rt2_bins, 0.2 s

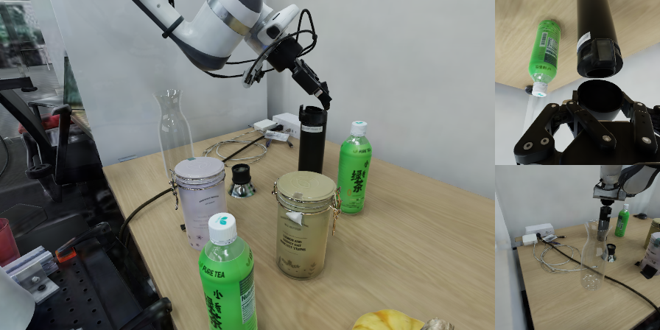R 700 -41 237, 44 -54 -72, 79 61 2, 64. Camera 126 -414 394, 58 68 -44, 74 -67 -5

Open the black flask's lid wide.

0 129 126 128 142 138 128 185
